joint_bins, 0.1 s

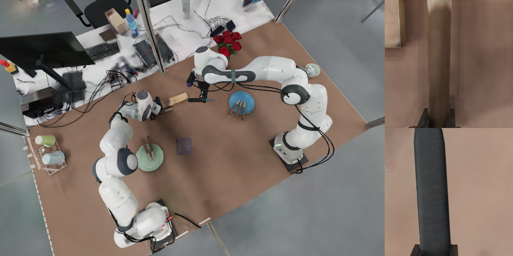R joints 11 35 31 -78 -1 96 -6, 498 -116 234, -36 6 -93, 65 -69 -30, 26. L joints 1 52 -31 -87 34 129 53, 647 248 19, 0 4 -100, -100 8 0, 17. Camera 56 210 1343, 26 -14 -96, -46 -89 0

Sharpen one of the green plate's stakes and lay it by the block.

128 128 128 128 128 128 128 0 130 127 127 126 127 130 129 0
